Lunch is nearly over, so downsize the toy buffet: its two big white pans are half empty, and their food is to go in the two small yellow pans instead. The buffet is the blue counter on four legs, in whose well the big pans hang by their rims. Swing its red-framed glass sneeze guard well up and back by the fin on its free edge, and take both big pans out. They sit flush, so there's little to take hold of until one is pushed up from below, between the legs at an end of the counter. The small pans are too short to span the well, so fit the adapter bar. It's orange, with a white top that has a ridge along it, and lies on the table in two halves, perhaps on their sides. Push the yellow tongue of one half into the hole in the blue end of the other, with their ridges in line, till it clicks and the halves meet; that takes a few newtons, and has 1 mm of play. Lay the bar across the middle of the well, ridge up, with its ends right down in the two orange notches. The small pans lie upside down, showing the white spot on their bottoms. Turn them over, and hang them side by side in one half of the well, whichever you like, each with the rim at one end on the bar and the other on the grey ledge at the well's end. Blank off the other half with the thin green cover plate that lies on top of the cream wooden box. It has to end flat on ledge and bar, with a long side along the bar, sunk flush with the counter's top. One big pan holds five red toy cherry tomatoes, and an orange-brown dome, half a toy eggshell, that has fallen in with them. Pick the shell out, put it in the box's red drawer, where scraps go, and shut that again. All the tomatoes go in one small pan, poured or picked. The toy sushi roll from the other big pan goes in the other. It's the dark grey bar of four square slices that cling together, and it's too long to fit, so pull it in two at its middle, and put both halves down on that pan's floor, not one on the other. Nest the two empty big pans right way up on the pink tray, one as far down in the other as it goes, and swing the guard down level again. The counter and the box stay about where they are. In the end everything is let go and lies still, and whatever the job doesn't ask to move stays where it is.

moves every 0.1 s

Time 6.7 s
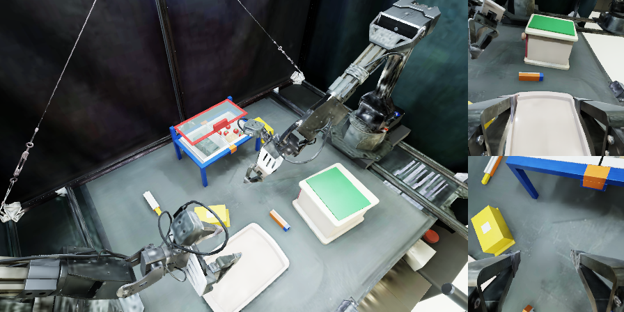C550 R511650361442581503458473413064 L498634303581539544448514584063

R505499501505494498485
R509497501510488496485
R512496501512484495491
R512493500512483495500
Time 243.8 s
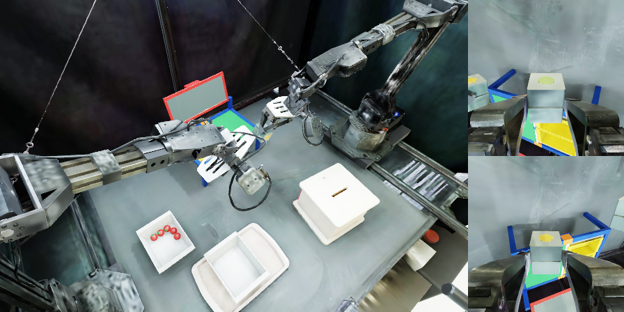C550 R523628387456590504571532563037 L498628358516588545573459554037

R509492541513501492490 L471498533496497511490
R509493541513500492490 L470498533496496511490
R509492541513500492490 L470497533496496511490
R509493541513500492490 L469497533496497511490
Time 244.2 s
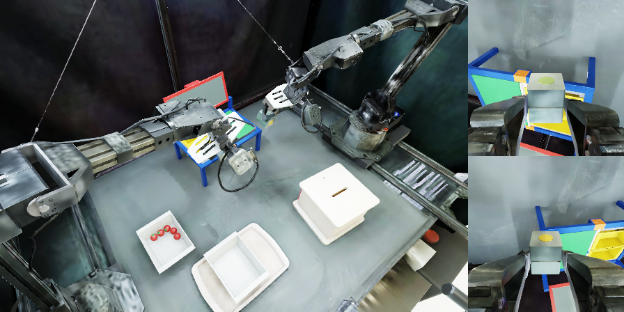C550 R527627402466592518574515566037 L489628369502591541575472559037

R509493542513500492490 L470497533496497511490
R509493541513501492490 L470496533496497511490
R505494527509500495490 L469497533496497512490
R501495512505500498490 L471496531496498511490
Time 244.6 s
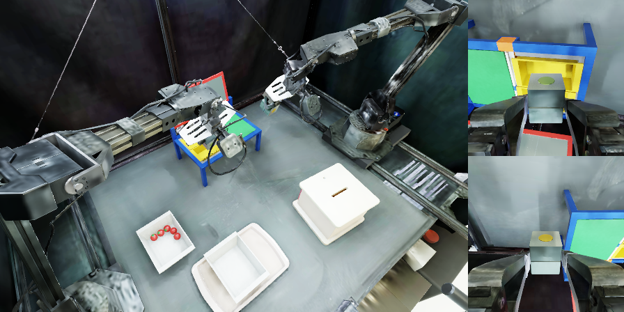C550 R530626413473592529575501566037 L480627380488593536576486563037

R499497503 L473496527497498510490
R498497501 L478495522498498507490
R498497500 L482500516498498506490
R499497500 L486503513498499505490
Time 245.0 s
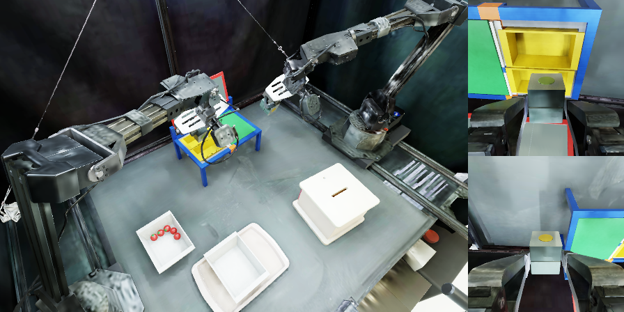C550 R530626414473591530575501566037 L473628387479592532575494565037

R498497500 L488505510499500504490
R498498500 L489503509499500503490
R498498500 L491502508
R499498500 L490501508499500502490
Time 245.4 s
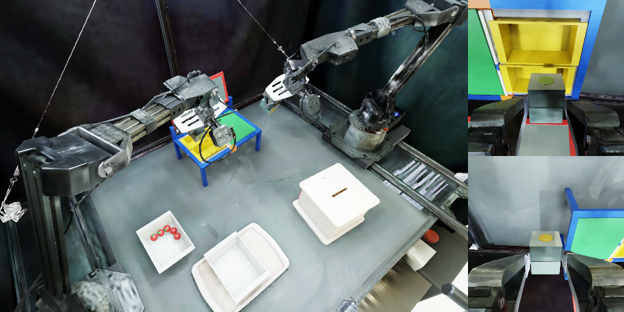C550 R530625414473591530575501566037 L471630390476592531575498566037

R499498500 L490501507
R498498500 L490501507500500502490
R498498499 L492500506
R498498499 L494498504
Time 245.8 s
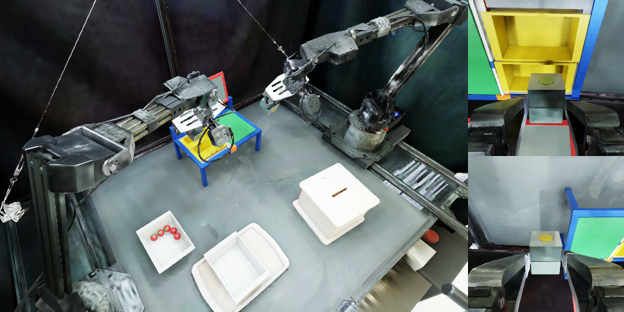C550 R529625414472591530575501566037 L470632391474592530575499566037

R498498499 L495497502
R499499499 L495495502
L495496502
L495496502
L496496502
L496496501
L496496501
L495496502
L495496502
L495496502
L495496502
L496496501
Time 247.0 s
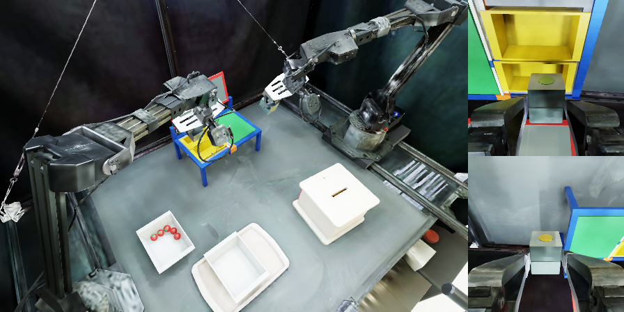C550 R529625414472591531575501566037 L469632392474592530575499566037

L496496501
L498496500
L499496500
L499496500
L499496500
L499496500
L499496500
L499496500
L499496500
L499497500
L500497500
L500497500
L499501500
L499505500
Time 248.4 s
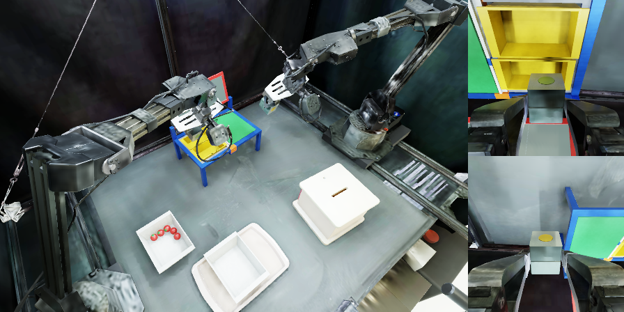C550 R529625414473591531575500566037 L469632392474592530575499566037

L499509500
L499512498
L499514498
L499516497
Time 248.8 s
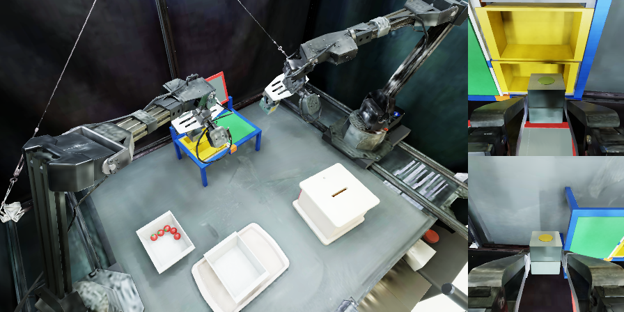C550 R529625414473591531575500566037 L469634393475591532576498565037

L501514496
L502512494497499500490
L501512495493500497490
L500513496490500494490
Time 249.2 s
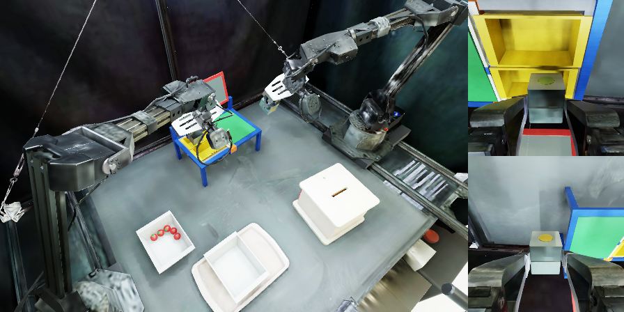C550 R529625414473591531575500566037 L469636391477593528576499565037

L497513500488499491490
L495512502486498489490
L496513501487499490490
L497514500489499492490
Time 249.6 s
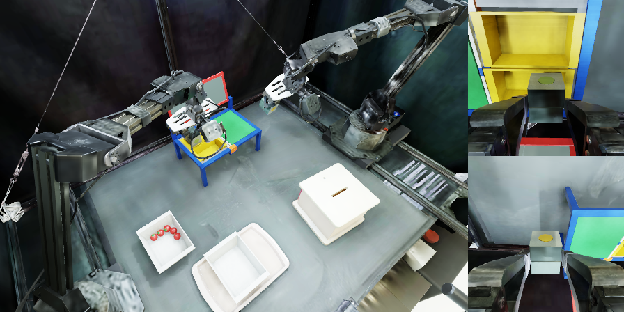C550 R529625414473591531575500566037 L467638392488598515575499566037

L500512499492499495490
L502511498496500497490
L501513498
L500514498
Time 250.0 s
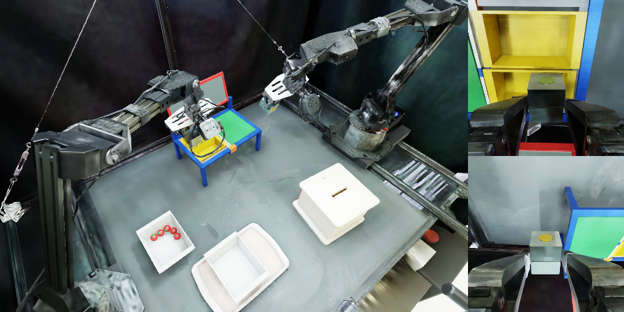C550 R529625414473591531575500566037 L467640393492599512575498566037

L499513497
L499511496
L499510496
L500510496
L500509496
L499509496
L500509496
L500509496
L500509496
L499509496
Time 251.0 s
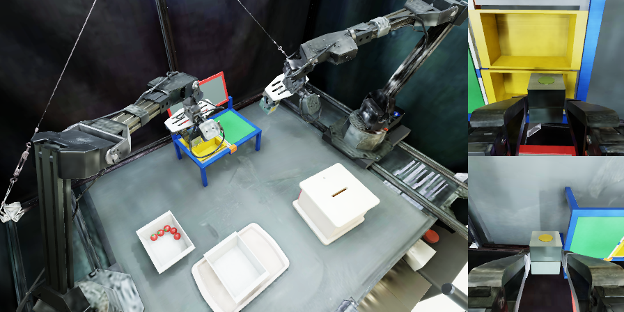C550 R529625414473591531575500566037 L467640393492599512575498566037

L500509496
L500507497
L500507497
L500507497
L500507497
L500506498
L500506498
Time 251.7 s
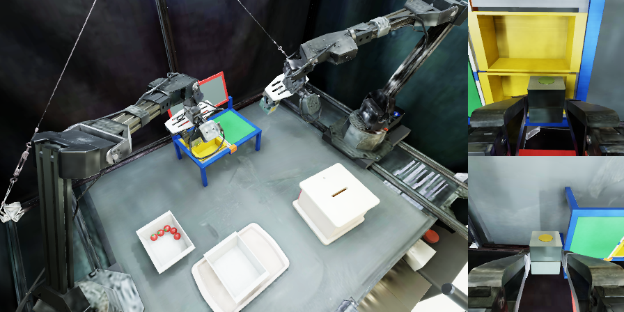C550 R529625414473591531575500566037 L467641392492599512575499566037

L500506498
L500505498
L500504498
L500504498
L500504498
L500504498
L500504498
L500503499
L500503499
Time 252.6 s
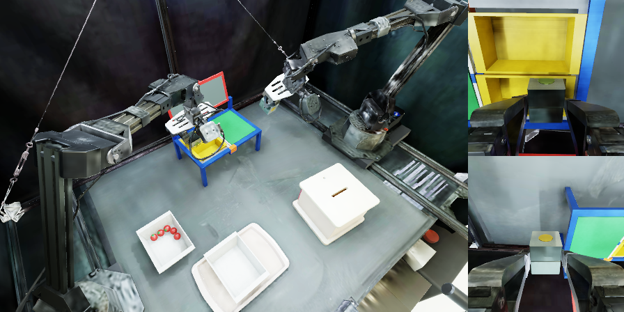C550 R529625414473591531575500566037 L467642392492599511575499566037

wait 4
L500501500
L500502500
L500502500500500500514
L500501500500500500508
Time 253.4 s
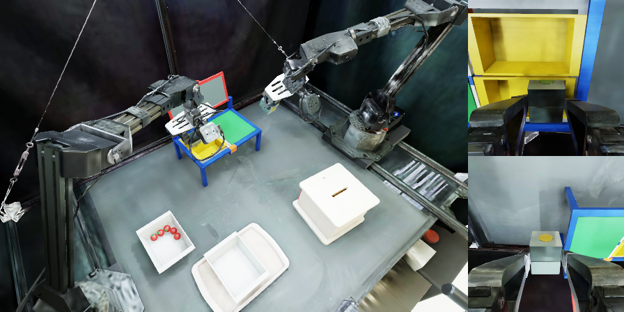C550 R529625414473591531575500566037 L467643392491599510575500566042

L500501500500500500507
hold
hold
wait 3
L502485498
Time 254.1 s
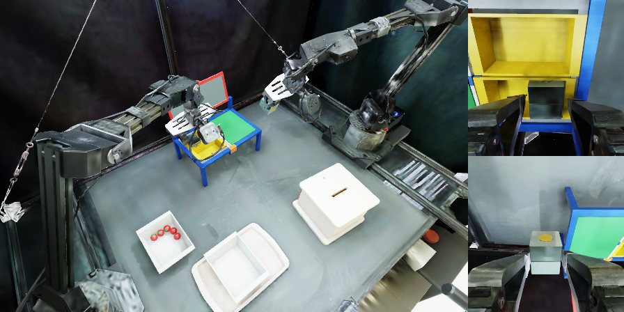C550 R529625414473591531575500566037 L467643392491599510575500566045

L503470497
L503471499
R485501496 L504473491501500499500
R471501492 L504477481501501499500
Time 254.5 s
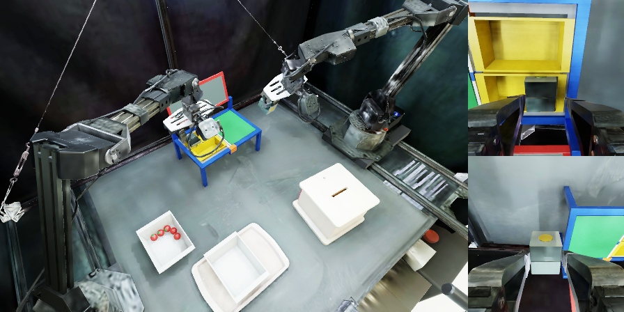C550 R527625413473591531575500566037 L466638389490599507575502566045

R461501489 L505478473500501500500
R470499491 L506484478
R470500491 L505489474499501500500
R466500490 L503492468
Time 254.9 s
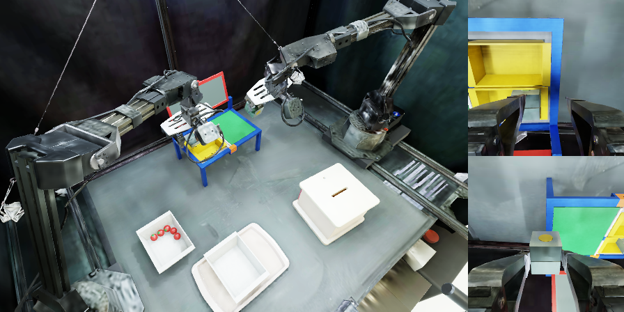C550 R515626410473591531575500566037 L466636380490599505575505565045

R460500487 L502493462498501500500
R470499490 L504493472
R470498490 L503496472499500500500
R466498490 L502499468498500500500
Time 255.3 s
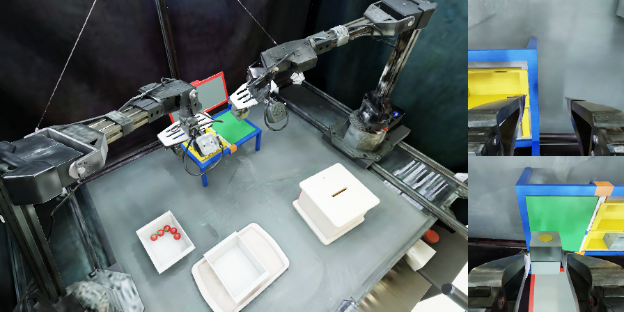C550 R504627407473591531575499566037 L466636370489599502576507565045

R460498488 L502501462
R471498490 L503499472499501500500
R470497490 L504501472499501500500
R466496489 L502503469498501500500
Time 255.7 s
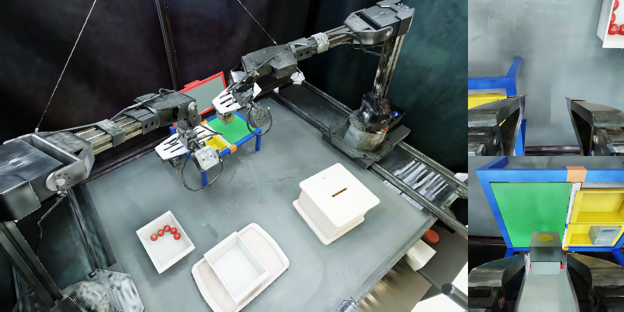C550 R493628403474591531576499566037 L466637359488599499576510564045

R460496488 L502505463497501500500
R471496490 L503503472
R475502490 L503504471498501500500
R474507491 L502506465498500501500
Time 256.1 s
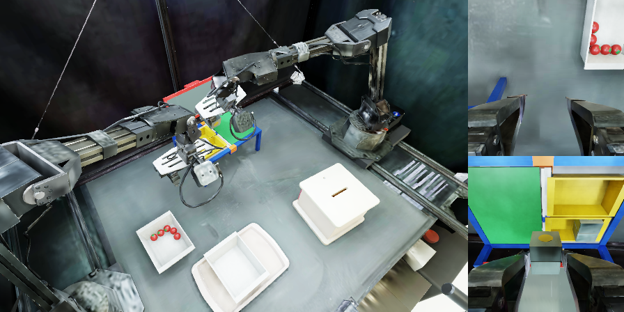C550 R482630400474591531576499565037 L466640348488599495576512564045

R472511491 L502507461497501501500
R481505493 L502508459497501501500
R491497496 L501508460497501500500
R497492497 L501507463497501500500
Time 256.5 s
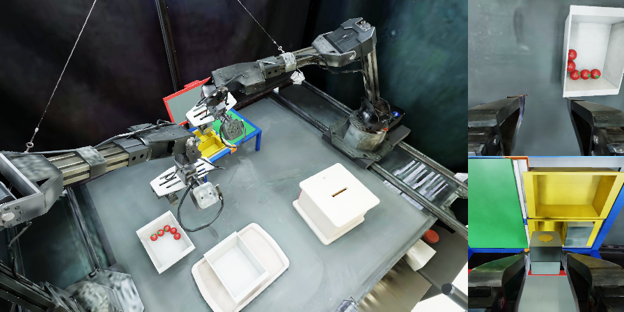C550 R477634399474591531575499566037 L467643335487599492576516563045

R498492498 L501505473
R498492498 L500508480498500501500
R498491498 L500511484
R498492499 L500511485
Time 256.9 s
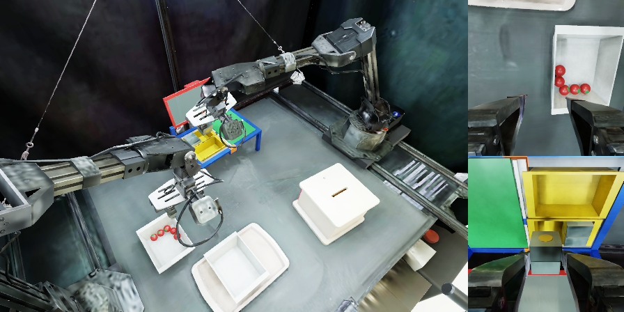C550 R477634398474591531575499566037 L466646328486598490576517562045

R498492499 L501509488499501500500
R499492499 L501508490
R499493499 L501507492
R499493499 L500507491
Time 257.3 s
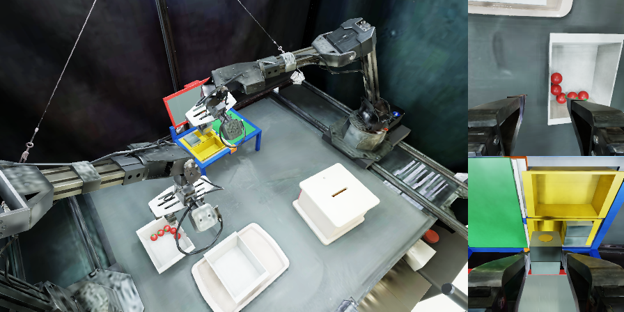C550 R477634398474591531575499566037 L466649325486598489577518562045

R500493499 L500506492
R500493499 L501506492
R500493499 L501504494
R499492499 L501502495
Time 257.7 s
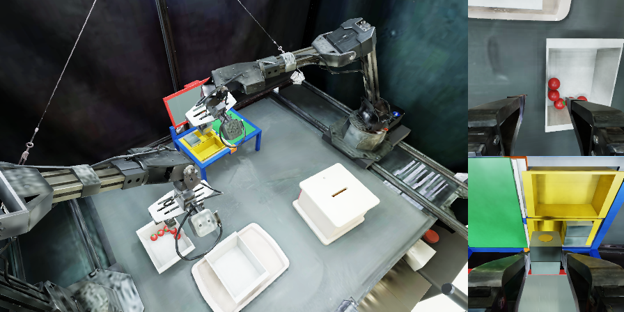C550 R477634398474591531575499566037 L466650323486598489577518562045

R500493499 L501500497
R500494499 L501500498
R499493499 L501500498
R500493499 L501500498
R500494499 L501500498
R499493499
R500494499 L501500498
R500494499
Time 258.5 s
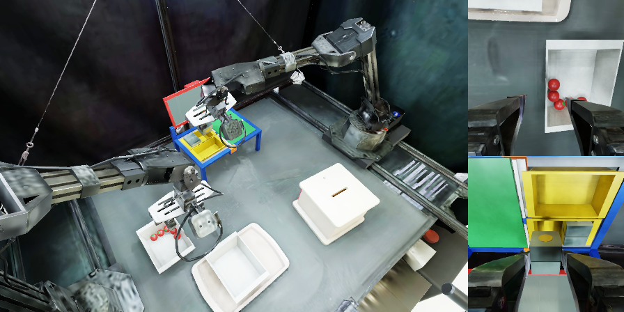C550 R477634398474591531575499566037 L466650323486598489577518561045

R499493499
R500493499
R500494499
R499493499
R499493499
R500494499
R499494499
R499493499
R500494499
R500494499
R499493499
R500493499
R500494499
R499493499
R499493499
R500494499
R500494499
R499493499
R500494499
R500494500
R499493499
R500493499
R500494499
R499493499
R500494499
R500494499
R499493499
R499493499
R500494499
R499494499
R499493499
R499493499
R500494499
R499494499
R499497498 L499510499499500500479
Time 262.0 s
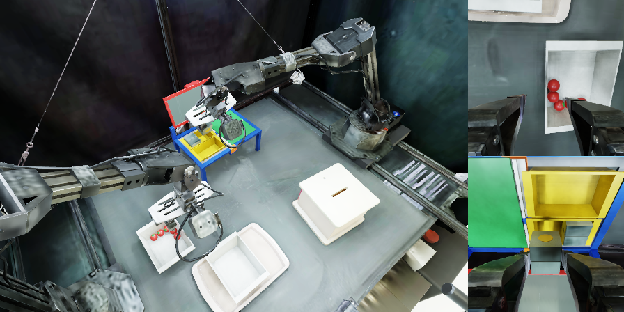C550 R477634398474591531575499566037 L466650323486598489577518562041

R499501498 L497520498499500500479
R498502497 L495528496499500501488
R498504497 L494529496
R500505499 L495521497
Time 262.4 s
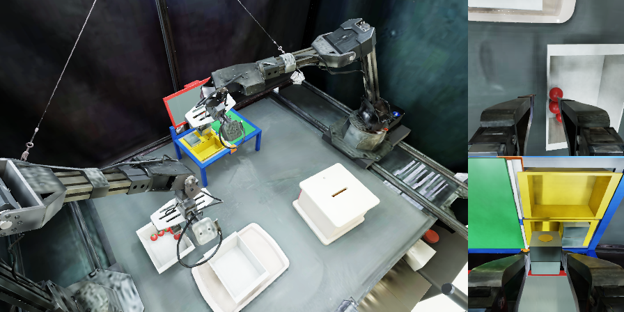C550 R476634397473591531575500566037 L466658322487598489577517561025

R499505499 L496512498
R499506499 L497506498
R500506498 L497504499
R502506498 L496504499
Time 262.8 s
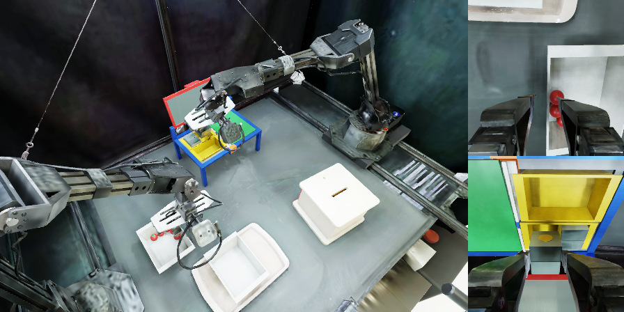C550 R475636397473591531575500566037 L466659322487598489577517561025

R503507497499500499490 L496504499
R504507497 L497504499
R502507499495500496490 L497504499
R501507501492500493490 L497503499
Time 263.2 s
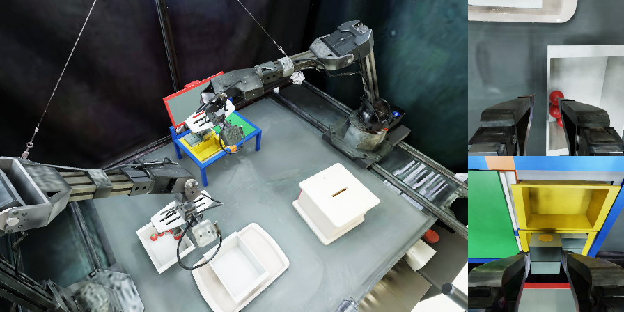C550 R476639395475593527574500567037 L466659322487598489577517561025

R498505504488501490490 L497503499
R496503510486502489490 L497503499
R496503510488502491490 L497503499
R496504509490502493490 L497503499
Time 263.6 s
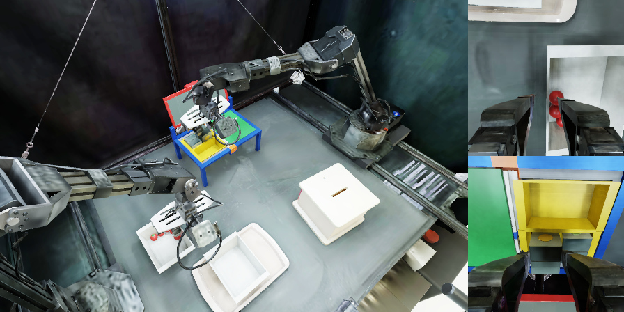C550 R475641396487598514574500567037 L466660322486598489577518561025

R497502506494502496490 L497503499
R498500504496501498490 L498502500
R499499505
R500498505
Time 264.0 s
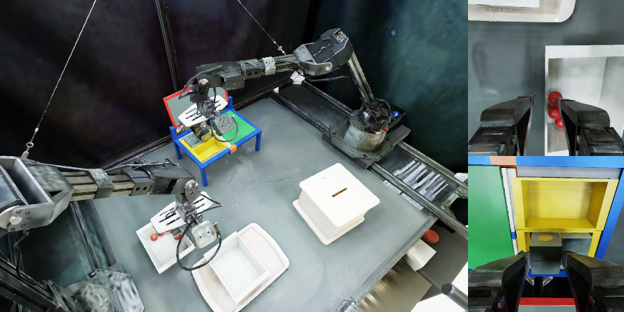C550 R475642396490599510574500567037 L465660321486598488577518561025

R500498505
R500498505
R500498505
R500498505
R500498505
R500498505
R500499505
R499498505
